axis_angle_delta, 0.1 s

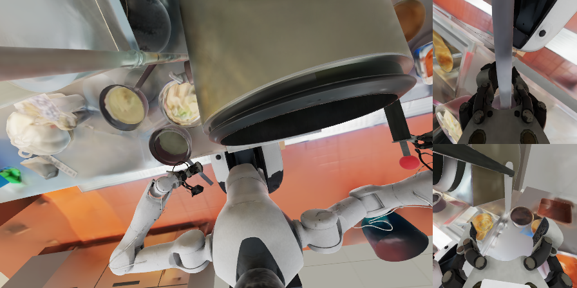R 353 -549 402, 84 48 -27, 49 -87 -1, 121. L 152 233 83, -22 -54 -81, -51 77 -38, 24. Camera 641 -74 956, -39 18 -90, -28 -96 -7

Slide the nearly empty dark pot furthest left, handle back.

left rotation: -0.92 0.38 -0.06 0.1; gripper: 0.0
